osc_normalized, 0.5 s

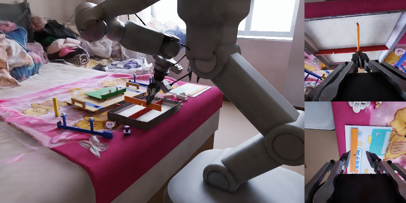R 273 -377 81, 5 4 -100, 99 9 5, 49. L 246 108 72, 39 4 -92, -9 100 0, 3. Camera -461 948 466, 59 -73 -33, -78 -63 0

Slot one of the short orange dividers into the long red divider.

[-0.070, -0.074, -0.017, -0.045, 0.056, -0.092, 0.00, 0.002, 0.000, 0.000, 0.000, 0.000, 0.000, 1.00]
